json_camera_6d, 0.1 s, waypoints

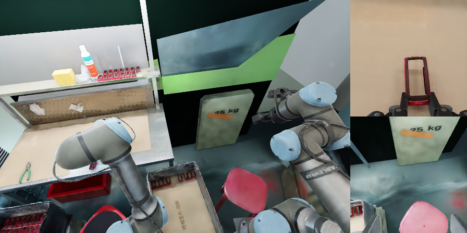R 419 24 751, 1 27 96, 100 -6 1, 88. L -475 147 1193, -14 29 95, 94 -25 22, 29. Camera 987, -3 -71 -71
{"right": {"position": [0.419, 0.024, 0.751], "rotation": [-0.060, -0.960, 0.274, 0.998, -0.061, 0.006], "gripper": 0.088}, "left": {"position": [-0.475, 0.147, 1.193], "rotation": [-0.302, -0.924, 0.234, 0.942, -0.252, 0.220], "gripper": 0.029}}

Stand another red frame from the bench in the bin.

{"right": {"position": [0.419, 0.024, 0.751], "rotation": [-0.060, -0.960, 0.274, 0.998, -0.061, 0.006], "gripper": 0.088}, "left": {"position": [-0.445, 0.146, 1.150], "rotation": [-0.300, -0.926, 0.229, 0.943, -0.253, 0.214], "gripper": 0.012}}
